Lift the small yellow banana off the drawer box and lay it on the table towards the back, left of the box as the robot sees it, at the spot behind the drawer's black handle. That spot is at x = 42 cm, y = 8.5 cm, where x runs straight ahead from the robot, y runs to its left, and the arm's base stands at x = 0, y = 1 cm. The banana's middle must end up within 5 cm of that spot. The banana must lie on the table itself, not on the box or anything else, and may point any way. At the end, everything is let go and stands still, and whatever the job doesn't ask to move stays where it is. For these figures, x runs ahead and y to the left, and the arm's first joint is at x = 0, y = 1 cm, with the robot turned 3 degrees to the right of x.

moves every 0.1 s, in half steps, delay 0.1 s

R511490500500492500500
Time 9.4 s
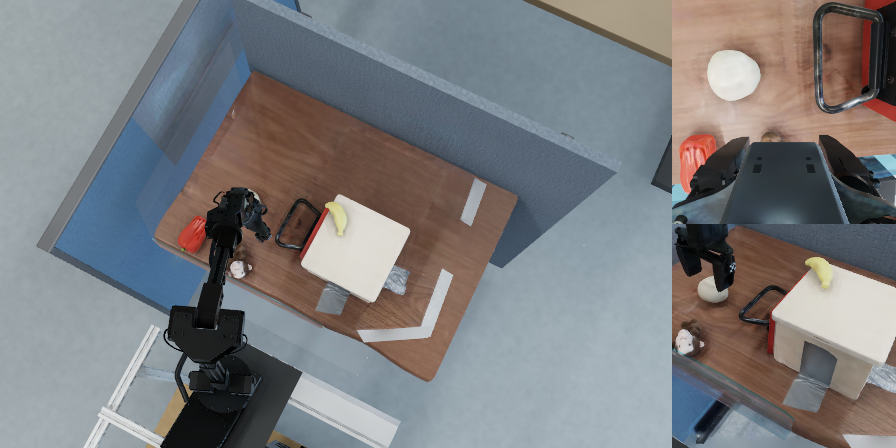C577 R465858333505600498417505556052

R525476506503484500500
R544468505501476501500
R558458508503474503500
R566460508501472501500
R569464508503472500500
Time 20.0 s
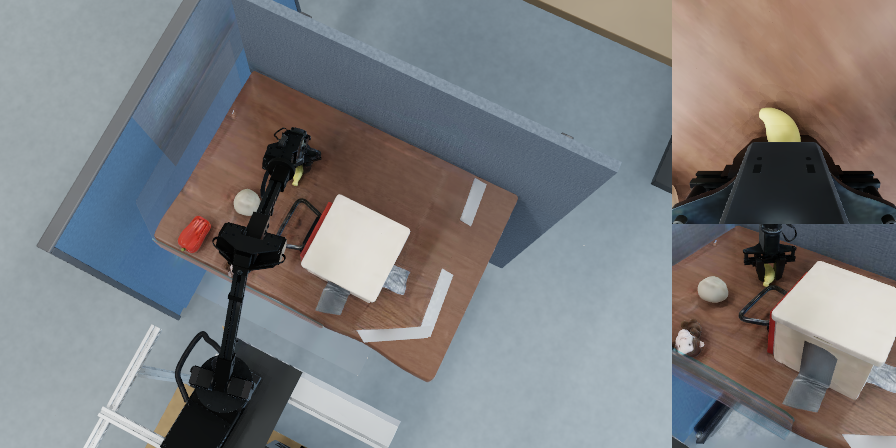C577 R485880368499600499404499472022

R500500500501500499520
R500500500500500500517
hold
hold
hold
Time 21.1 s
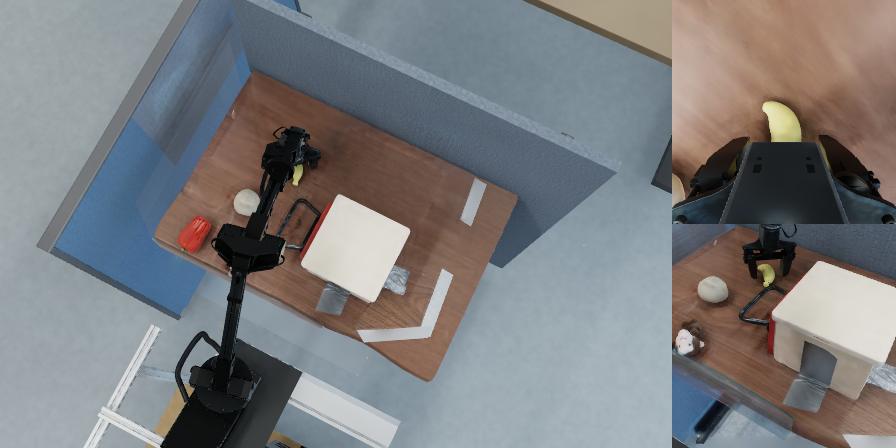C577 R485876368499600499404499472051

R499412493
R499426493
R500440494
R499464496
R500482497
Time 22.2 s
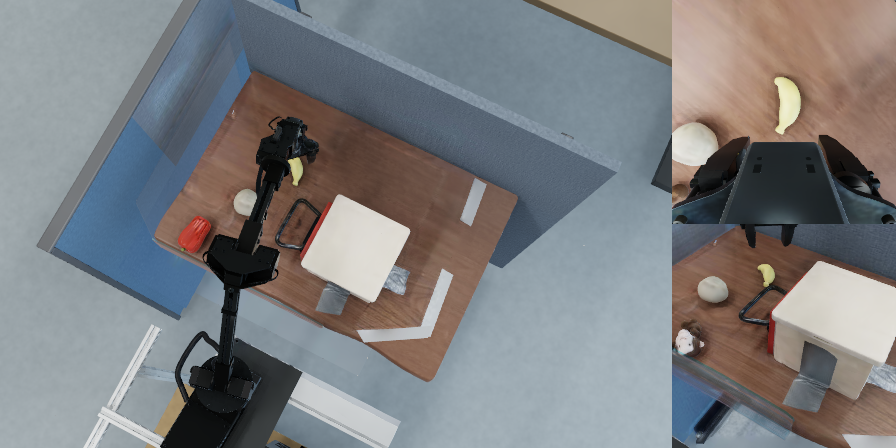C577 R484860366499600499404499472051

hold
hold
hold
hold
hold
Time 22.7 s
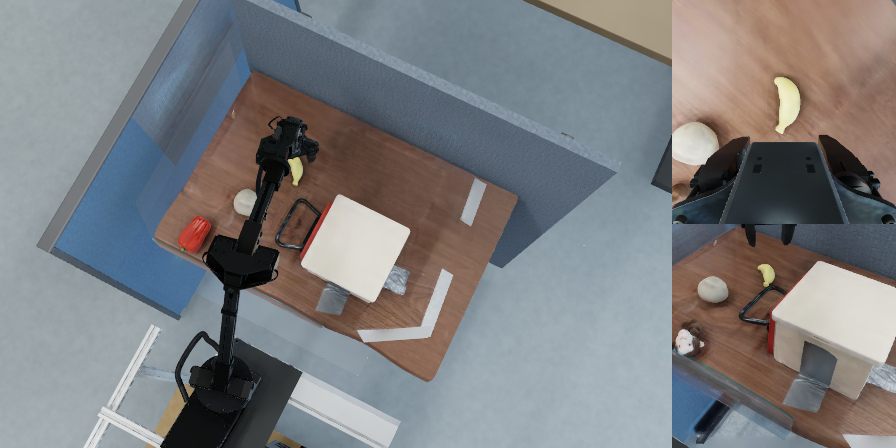C577 R484859366499600499404499472051

hold
hold
hold
hold
hold
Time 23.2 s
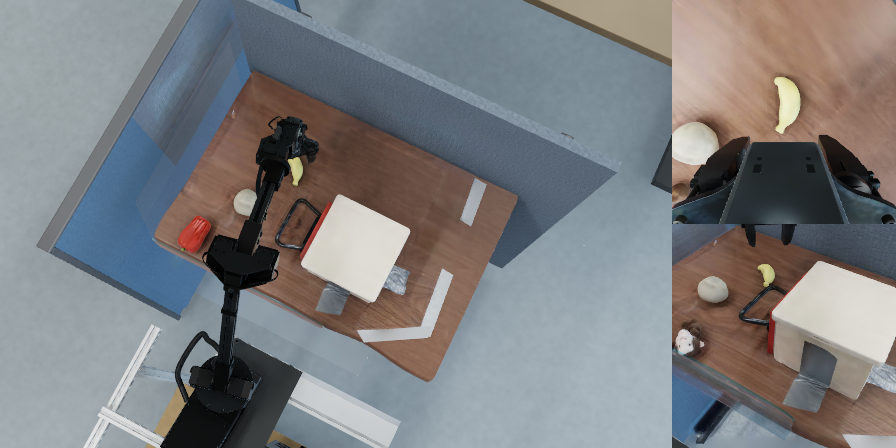C577 R484859366499600499404499472051

hold
hold
hold
hold
hold
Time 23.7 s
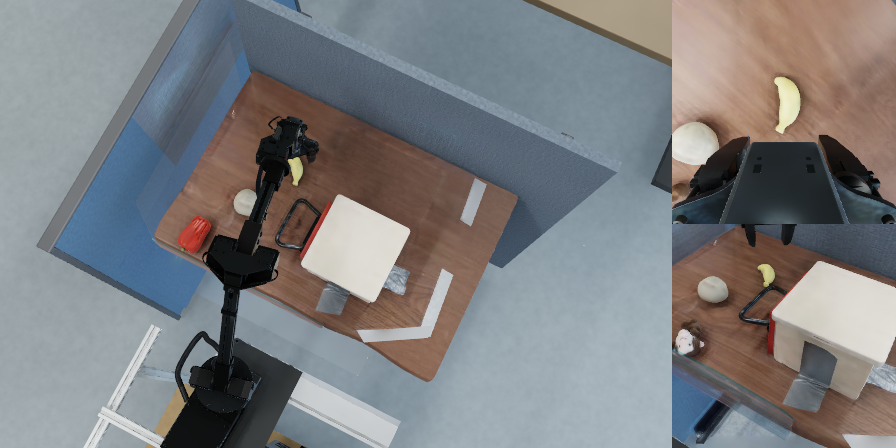C577 R484859366499600499404499472051

done
